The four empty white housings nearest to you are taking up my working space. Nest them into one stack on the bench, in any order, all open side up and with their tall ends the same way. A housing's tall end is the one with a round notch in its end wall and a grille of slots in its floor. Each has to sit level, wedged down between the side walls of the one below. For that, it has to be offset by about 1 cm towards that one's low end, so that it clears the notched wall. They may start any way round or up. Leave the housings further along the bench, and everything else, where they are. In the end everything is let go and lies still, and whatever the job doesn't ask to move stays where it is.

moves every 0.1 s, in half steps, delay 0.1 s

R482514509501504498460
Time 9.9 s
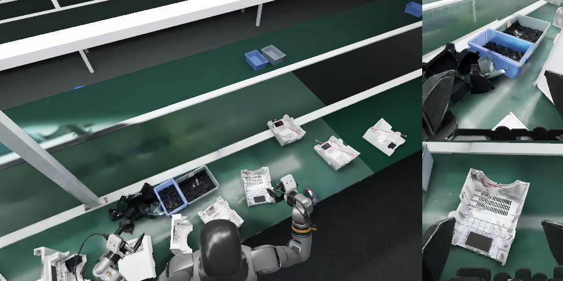C556 R567747355464560571590503543082e579742290 L419752309540527587591495459082e439743249

R464530516504508497460
R433550526506516492462
R416560529507522490480
R403564532501528487492
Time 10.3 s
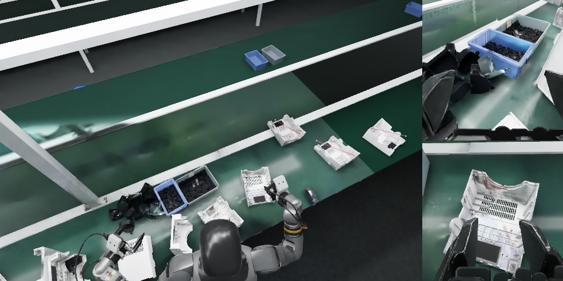C556 R556755359470559575594502535032e570748293 L419752309540527587591495459082e439743249

R403562532496532485500
R415560535483528483500
R430558536477526483500
R458552533475520486500
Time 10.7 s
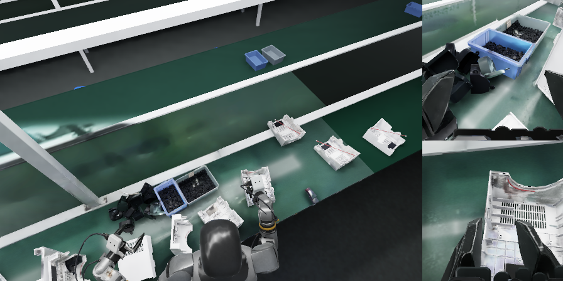C556 R540765367487564575598498518031e554755300 L419752309540527587591495459082e439743249

R472546527478512490500
R488524516488506492500
R489510508495500496500
R491498505
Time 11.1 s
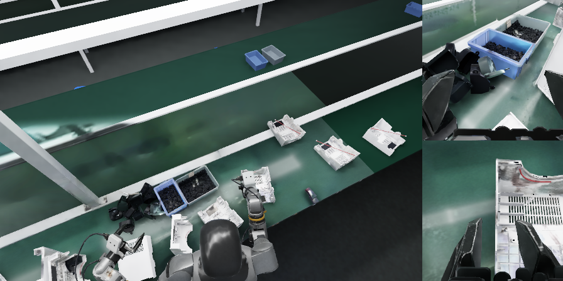C556 R537772369495573569599496511031e546754305 L419752309540527587591495459082e439743249

R489494506
R489492506
R489492504
R492494503
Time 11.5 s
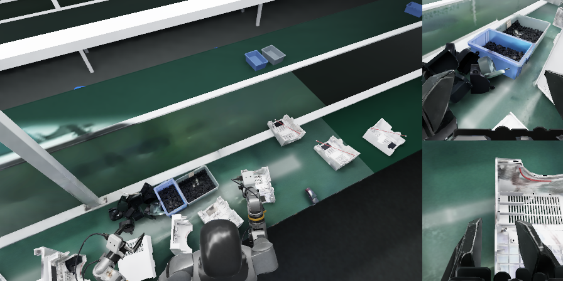C556 R537771370495572569599496512031e546754305 L419752309540527587591495459082e439743249

R495496502
R495496502
R497496501
hold
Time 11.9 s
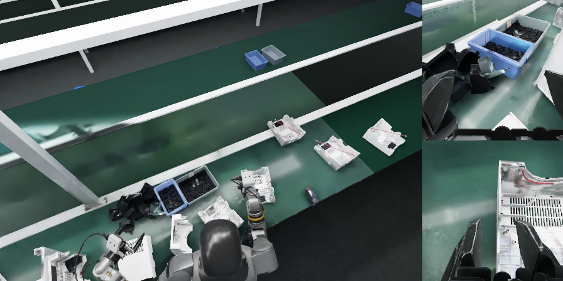C556 R536771370495572569599495513031e546754306 L419752309540527587591495459082e439743249

hold
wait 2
R501514512
R502524523501502498500
R501536536
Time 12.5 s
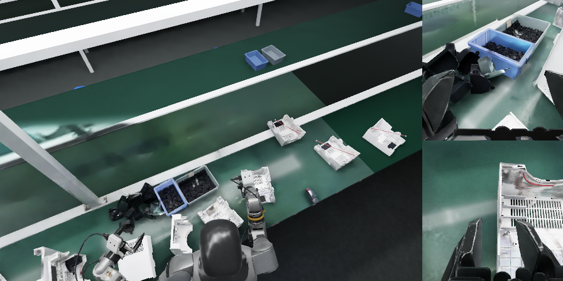C556 R536772372495572569599495513031e546754306 L419752309540527587591495459082e439743249

R499540539
R501538536
R502532529
R501522521
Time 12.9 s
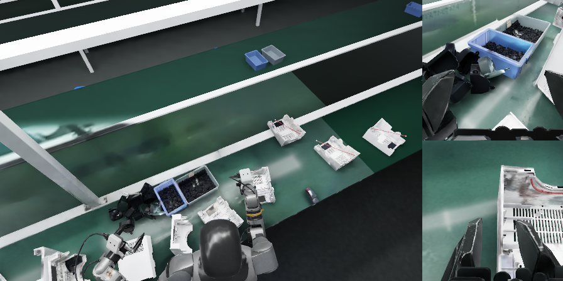C556 R536779378495572570599494512031e545753307 L419752309540527587591495459082e439743249

R500514513
R499506506500500500469
R500502504500500500469
R499500502500500500483
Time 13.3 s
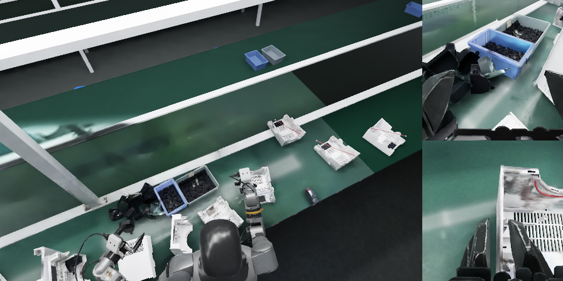C556 R536780379496572570599494512003e544753308 L419752309540527587591495459082e439743249

hold
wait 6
R499474502500498500498
R499448502500496500498
R495442506502470501498
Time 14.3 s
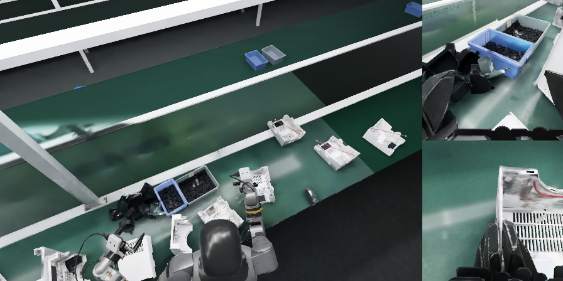C556 R535777379495572569599494513003e547751309 L419752309540527587591495459082e439743249

R489454508504444500498
R478482501502422501498
R468496494501412503498
R467512485498416504498
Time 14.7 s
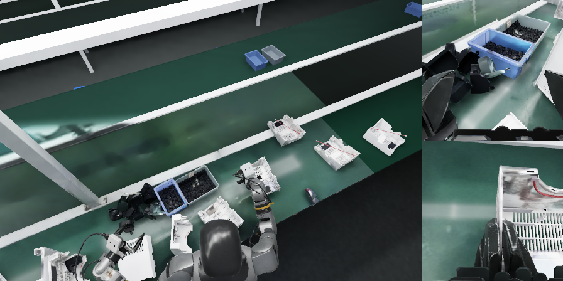C556 R536772379469572563586493550003e557746311 L419752309540527587591495459082e439743249

R476518480498426504498
R486518482499446502498
R496516489502462501498
R502506496502482501498
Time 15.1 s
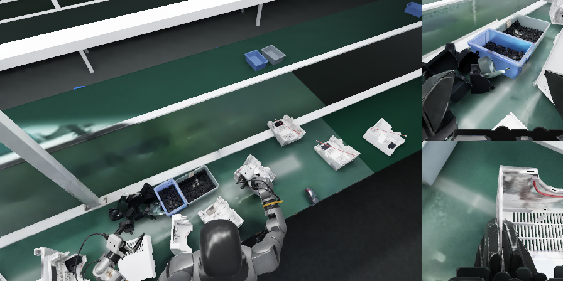C556 R533776375448572545562495578003e563742312 L419752309540527587591495459082e439743249

R507498503504494502498
R508490506
R507488508
R510490507
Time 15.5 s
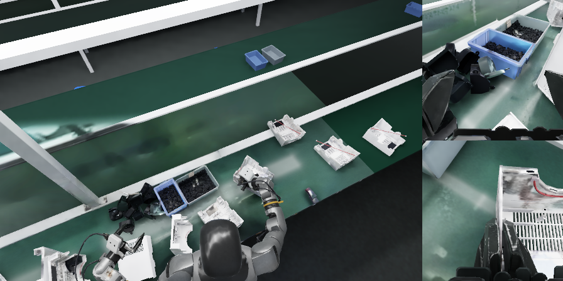C556 R533777374446572543559495581003e563742312 L419752309540527587591495459082e439743249

R510490507
R506490507
R505494504
R503496504
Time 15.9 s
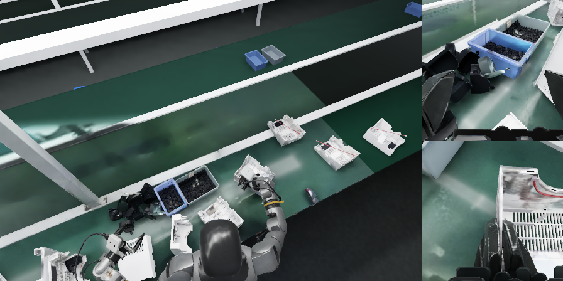C556 R534776375446571545559495580003e563741312 L419752309540527587591495459082e439743249

hold
hold
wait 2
R500506500
R501514498501498498498
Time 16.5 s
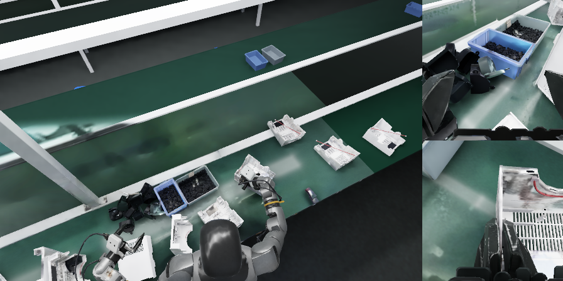C556 R534776375446571545560494580003e563741312 L419752309540527587591495459082e439743249

R500520500
R497524496
R496524494
R495518496
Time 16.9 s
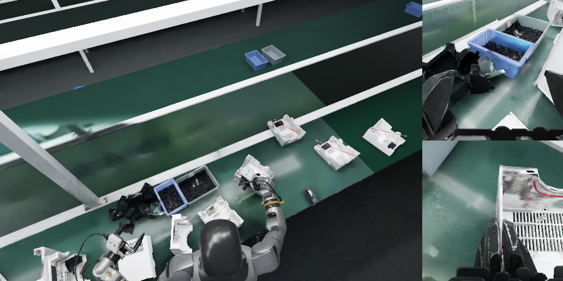C556 R535778376446571546559493580003e563742312 L419752309540527587591495459082e439743249

R498514495497500501520
R496512494497500501520
R496510494497500501514
R496510494
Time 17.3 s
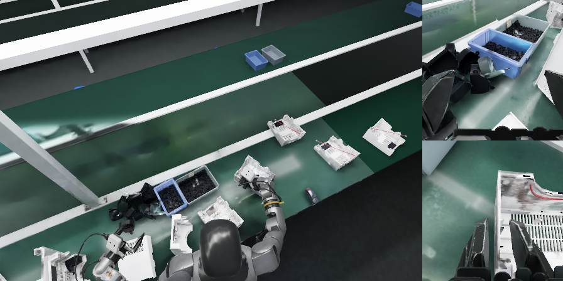C556 R535779376447571546560492580021e563742312 L419752309540527587591495459082e439743249

R497510492
R498508495
R498506495
R499504497
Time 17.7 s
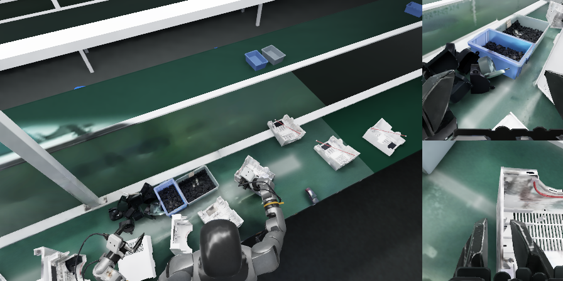C556 R535780375446571546560493580021e563742312 L419752309540527587591495459082e439743249

hold
hold
hold
R515482487
R529462476
